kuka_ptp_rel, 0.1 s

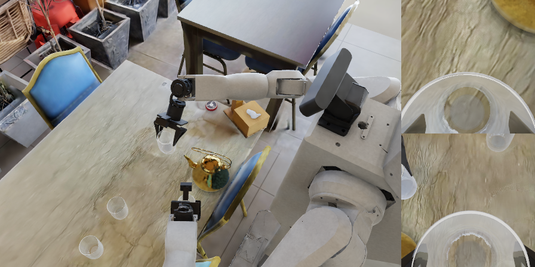R joints -43 -30 50 91 -3 -35 71, 586 21 230, -5 66 -75, 100 7 0, 67. L joints 47 66 -90 -116 53 33 1, 416 154 59, 27 -45 -85, -86 -50 -1, 64. Camera 131 499 1236, 30 -47 -83, -85 -53 -1

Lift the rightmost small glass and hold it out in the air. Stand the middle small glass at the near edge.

R: PTP_REL {A1 0.03, A2 0.02, A3 -0.18, A4 0.09, A5 -0.06, A6 -0.08, A7 -0.05}
R: GRIP(40.2)
L: GRIP(40.4)
